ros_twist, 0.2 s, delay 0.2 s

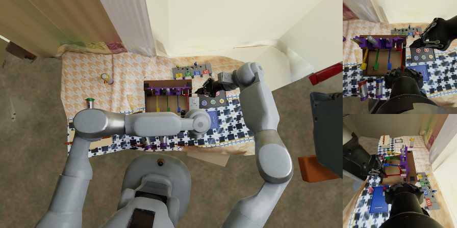R 593 -125 131, -17 59 -79, 97 23 -3, 2. L 496 -107 111, 25 5 -97, 21 -98 1, 13. Camera 364 -40 1082, 10 2 -99, 18 -98 0

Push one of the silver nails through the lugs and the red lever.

right_twist: {linear: {x: -0.002, y: -0.002, z: -0.004}, angular: {x: 0.00, y: 0.00, z: 0.00}}
right_gripper: {position: 0.000}
left_twist: {linear: {x: 0.006, y: 0.002, z: 0.003}, angular: {x: 0.00, y: 0.00, z: 0.01}}
left_gripper: {position: 0.000}
